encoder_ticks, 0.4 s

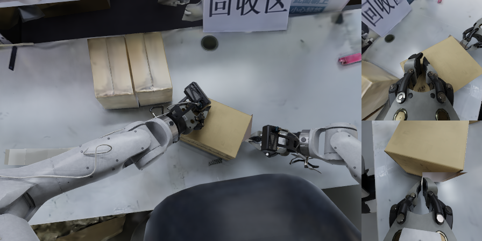R joints -93 -20 68 -107 -55 -43 3, 309 -200 63, 22 80 -56, 96 -27 0, 4. L joints 21 -54 4 -105 28 13 -14, 413 -68 135, 44 -75 -49, -87 -50 -1, 0. Camera 191 34 969, 22 -3 -97, -12 -99 0
994,1825,2825,827,1424,1562,2077,4,2287,1432,2090,849,2362,2195,1886,0

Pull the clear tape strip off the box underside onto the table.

1128,1787,2761,929,1351,1425,2023,0,2289,1432,2094,849,2360,2193,1881,0
